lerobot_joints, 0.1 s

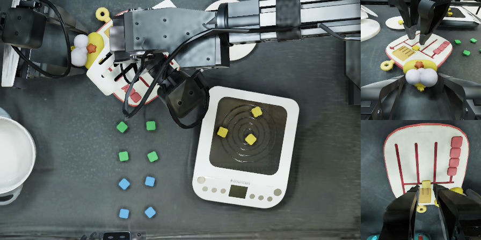R joints 2 23 4 -1 61 -129, -11 -21 47, 1 2 -100, -67 74 1, 18. L joints 5 19 58 16 -49 -7, -9 59 18, -14 -87 -47, -99 14 5, 54. Camera -114 -1 884, 0 -11 -99, 0 -99 11
{"right_j1.pos": 1.7, "right_j2.pos": 23.4, "right_j3.pos": 3.6, "right_j4.pos": -0.8, "right_j5.pos": 60.8, "right_j6.pos": -129.3, "right_grip.pos": 29, "left_j1.pos": 5.3, "left_j2.pos": 19.2, "left_j3.pos": 57.8, "left_j4.pos": 15.9, "left_j5.pos": -49.4, "left_j6.pos": -6.7, "left_grip.pos": 86}

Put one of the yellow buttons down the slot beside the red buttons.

{"right_j1.pos": 2.1, "right_j2.pos": 22.6, "right_j3.pos": 3.9, "right_j4.pos": -0.8, "right_j5.pos": 60.7, "right_j6.pos": -129.3, "right_grip.pos": 28, "left_j1.pos": 5.3, "left_j2.pos": 19.2, "left_j3.pos": 57.8, "left_j4.pos": 15.9, "left_j5.pos": -49.4, "left_j6.pos": -6.7, "left_grip.pos": 23}
